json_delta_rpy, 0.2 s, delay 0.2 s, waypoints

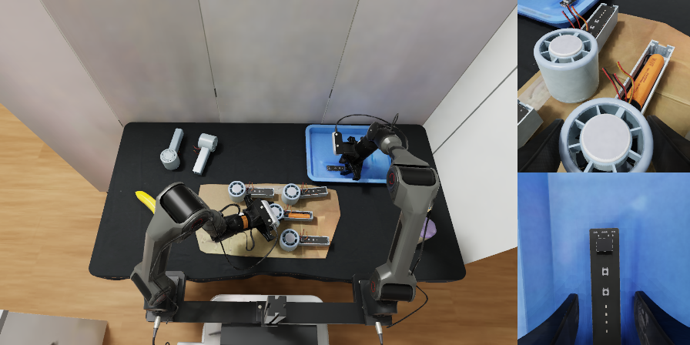R 432 -266 18, 0 27 -96, 100 -1 -1, 38. L 244 -18 49, 41 -75 -52, -87 -49 0, 59. Camera -110 30 1013, 46 1 -89, 2 -100 0

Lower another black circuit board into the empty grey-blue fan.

{"right": {"position": {"x": 1.2, "y": -0.3, "z": -1.4}, "rotation": {"roll": -0.5, "pitch": -0.6, "yaw": 0.1}}, "left": {"grip": 0.18}}
